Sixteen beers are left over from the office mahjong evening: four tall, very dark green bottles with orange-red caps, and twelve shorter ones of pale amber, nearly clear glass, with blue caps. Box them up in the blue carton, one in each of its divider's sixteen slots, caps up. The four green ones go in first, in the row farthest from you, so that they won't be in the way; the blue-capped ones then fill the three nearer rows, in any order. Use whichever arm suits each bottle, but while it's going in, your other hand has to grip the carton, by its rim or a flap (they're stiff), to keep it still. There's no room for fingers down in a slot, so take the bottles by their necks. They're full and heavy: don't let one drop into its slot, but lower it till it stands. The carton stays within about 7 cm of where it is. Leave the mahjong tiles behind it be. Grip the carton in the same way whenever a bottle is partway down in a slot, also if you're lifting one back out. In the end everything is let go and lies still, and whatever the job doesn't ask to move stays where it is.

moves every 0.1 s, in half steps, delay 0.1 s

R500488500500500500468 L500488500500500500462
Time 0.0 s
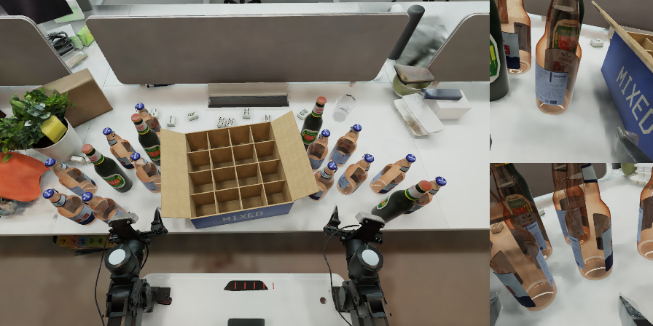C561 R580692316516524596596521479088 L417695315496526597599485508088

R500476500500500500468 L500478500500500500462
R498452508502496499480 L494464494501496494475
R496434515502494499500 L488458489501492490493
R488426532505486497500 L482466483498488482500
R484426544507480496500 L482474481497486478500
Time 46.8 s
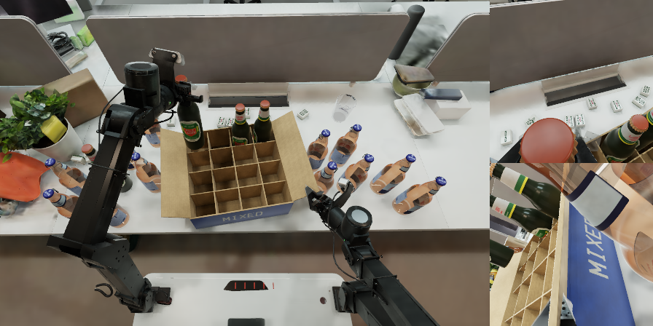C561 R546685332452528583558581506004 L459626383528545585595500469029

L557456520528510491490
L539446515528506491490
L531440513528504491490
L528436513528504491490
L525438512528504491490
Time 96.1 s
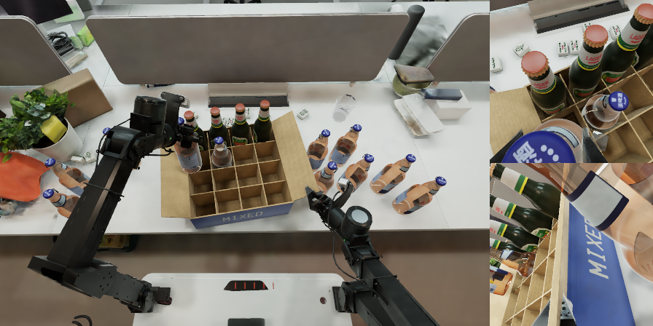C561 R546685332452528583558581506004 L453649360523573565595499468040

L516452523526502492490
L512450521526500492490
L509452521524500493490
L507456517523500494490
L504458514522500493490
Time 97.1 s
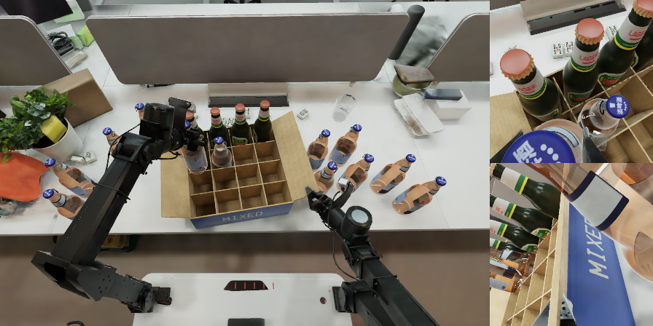C561 R546685332452528583558581506004 L456655362525571566594498466040

L500448514521498496490
L500448514519498497490
L502448513519498497490
L501452512518500495490
L502456511517500496490
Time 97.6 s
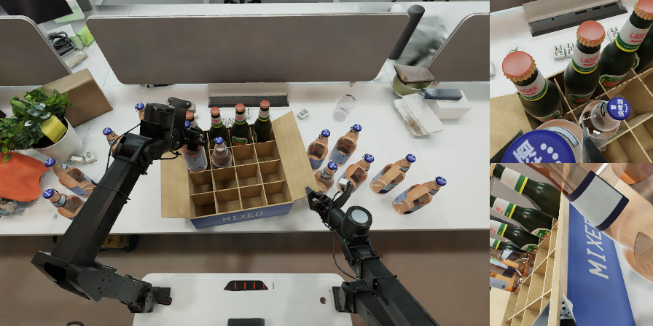C561 R546685332452528583558581506004 L456654363524570567594499467040

L503466508512502497490
L503482505505502497490
L503496501
hold
L502504499
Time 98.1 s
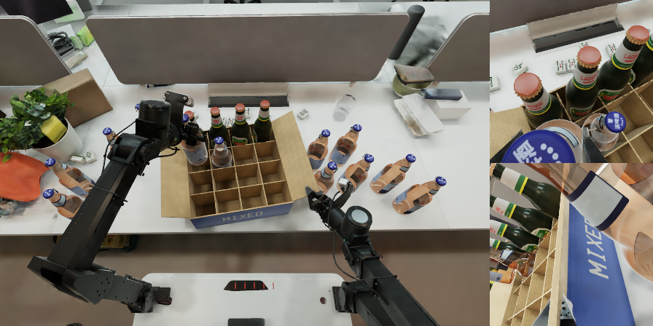C561 R546685332452528583558581506004 L456648364526564572594499467040

hold
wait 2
L501508497
L499516496498500501490
L498522497
L499524498
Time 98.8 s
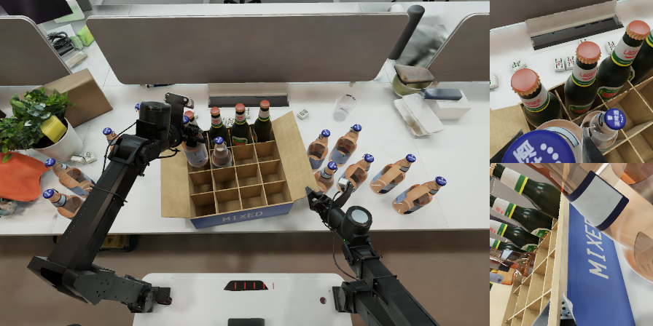C561 R546685332452528583558581506004 L456651364526566570594499466040

L501528502
L501532504
L501548504
L501562504
L501568504
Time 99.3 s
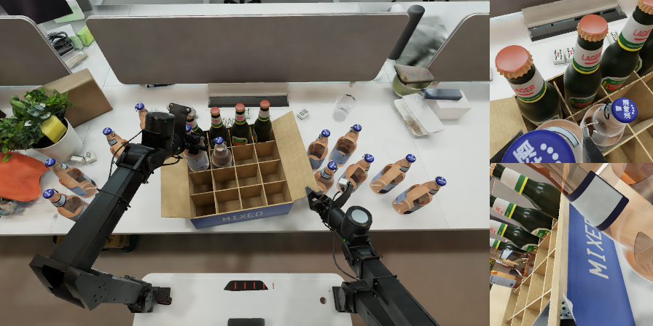C561 R546685332452528583558581506004 L456662363526566570594499466040

L502560506
L502536506
L503526505
L503524505
L502528503
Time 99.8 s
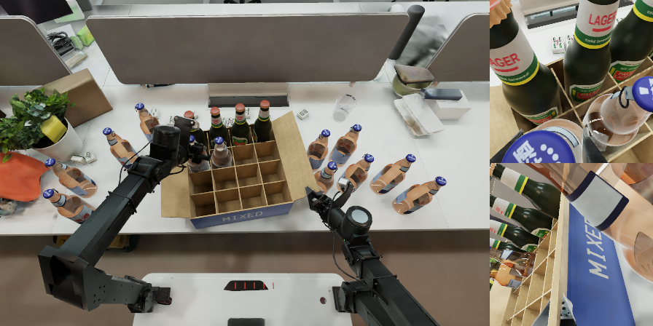C561 R546685332452528583558581506004 L456672364526566570594499466040

L501526502
L501520502
L502514503
L502512503
L502516503
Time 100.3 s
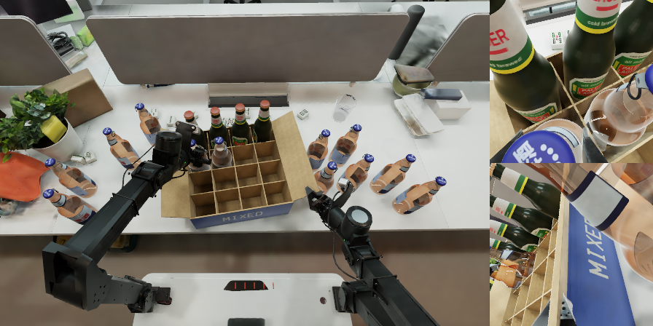C561 R546685332452528583558581506004 L456677364526565571594499466040

L502520503
L501522502
L501516502
L502508503
L502504503
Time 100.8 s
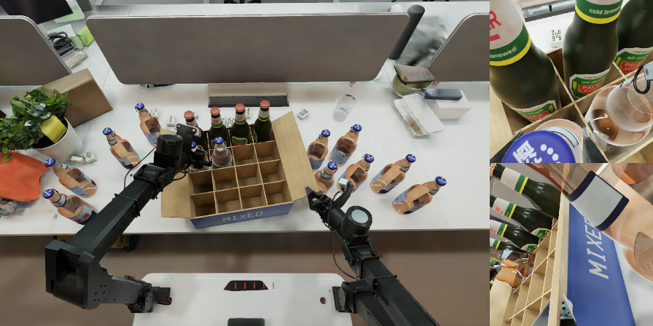C561 R546685332452528583558581506004 L456680363526566571594499466040

L502504503
L502504503
L502504503
L501504502
hold
hold
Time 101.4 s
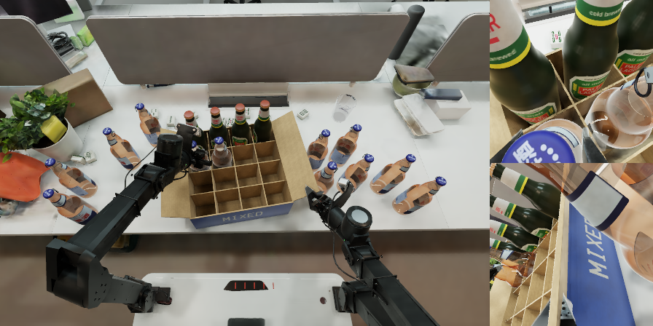C561 R546685332452528583558581506004 L456680364526565571594499466040

hold
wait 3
L499512498497500502490
L498524497494500502490
L498522497494500502514
L498518494495500503513
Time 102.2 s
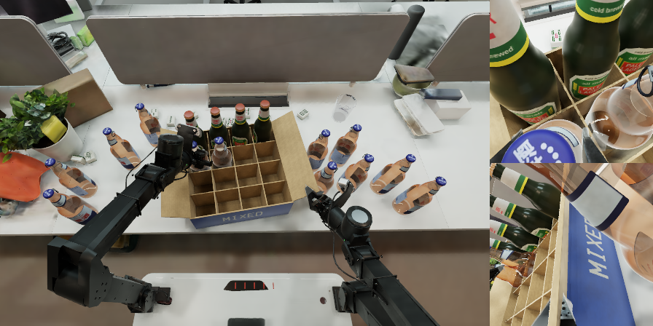C561 R546685332452528583558581506004 L456681364526565571594499466040

L499518491494500502511
L492544477483500507500
L490560471477500508500
L490560471475500509500
L489554473477500508500
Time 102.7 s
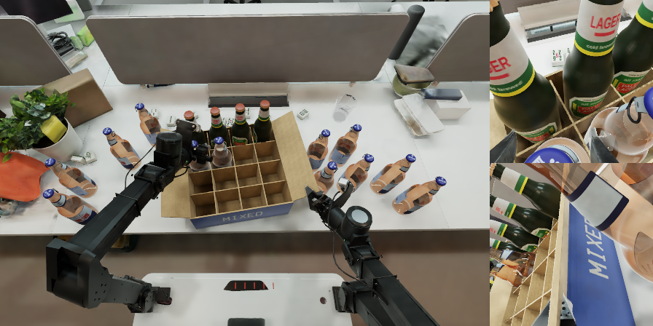C561 R546685332452528583558581506004 L457676367528559576594499466051

L490530471484500506510
L490502471492500503510
L483476463496498501506
L475464456
L456476455496494501500
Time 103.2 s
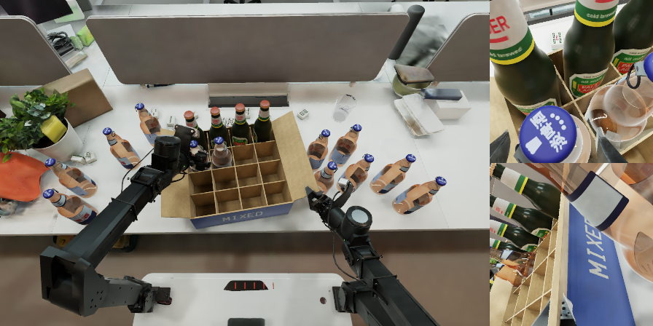C561 R546685332452528583558581506004 L454675360526564573594499467061

L441488458494490502500
L429498470494488502500
L429498480494488502500
L427500491496488501500
L427502496494488499500
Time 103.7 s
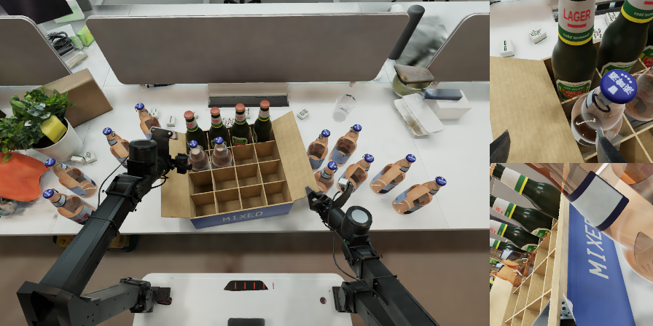C561 R546685332452528583558581506004 L438671355517564575597500477061

L428502500494488499500
L429500502497486499500
L428498505497488499500
L428498507497488499500
L429498509497488499500
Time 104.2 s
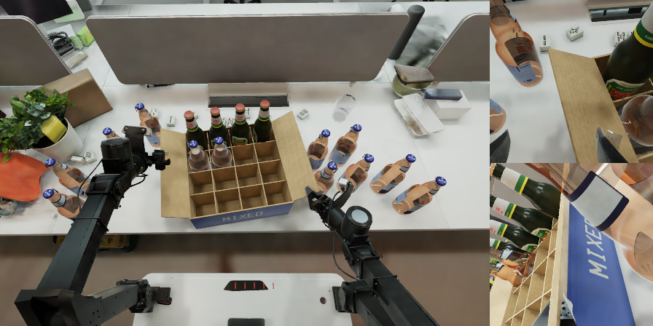C561 R546685332452528583558581507004 L422671357509564576599500489061

L431500505496488498500
L431500505496488498500
L430500506497488499500
L431500508497488499500
L435500507496488498500
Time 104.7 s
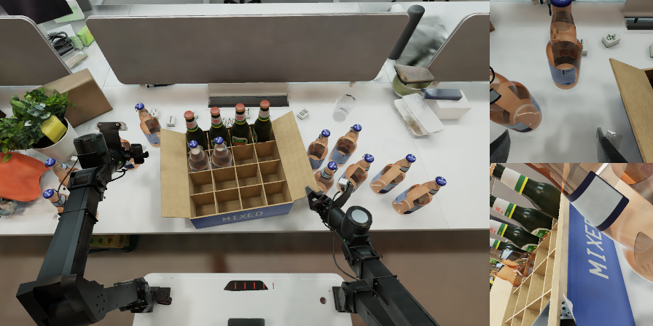C561 R546685332452528583558581507004 L404669359499564577600500501061

L459502503498494497500
L468504502498494497500
L469502504498494497500
L465500505497494499500
L472500502497494499500
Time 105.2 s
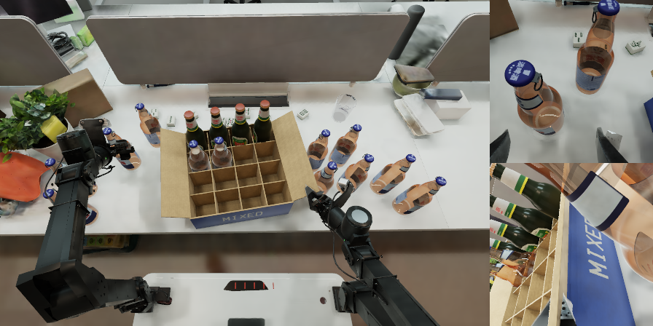C561 R546685332452528583558581507004 L393669361493564577600500509061

L484504498
L487504499
L484504498498498497500
L487504499498498497500
L487504499498496497500
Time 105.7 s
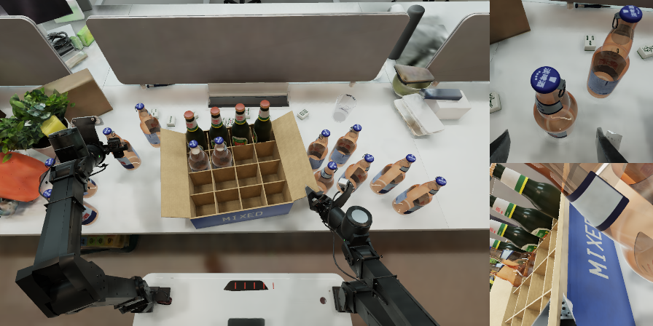C561 R546685332452528583558581507004 L388668361490564577599500512061

L488502501
L488502501
L494504499
L501506497
L503504498
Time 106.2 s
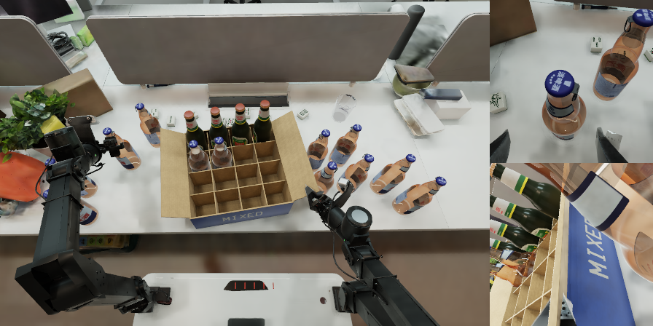C561 R546685332452527583558581507004 L385668362489563577599500514061

L503504498
L503506498
L503506498
L502504499
hold
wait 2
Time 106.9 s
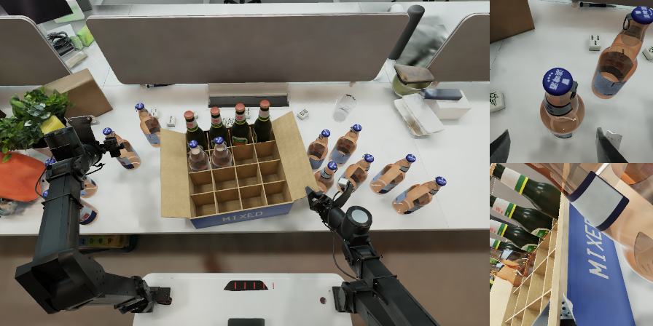C561 R546685332452527583558581507004 L385668362490564576599499514061

hold
L499506506
L497512514
L494522531
L493528543
L493532550
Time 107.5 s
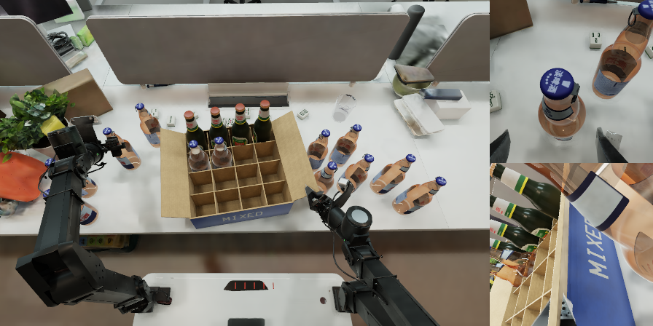C561 R546685332452527583558581507004 L385672365491565575599499513061

L491534552
L490530550
L489528548
L492518534504496502496
L492510524
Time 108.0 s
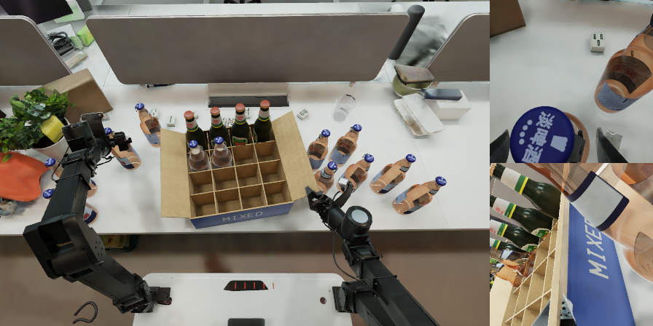C561 R546685332452527583558581507004 L383681375492566575599498513060

L494500513504498502460
L497496507501498502460
L498494504501498502460
L499494503501500502460
L499494503501500502460
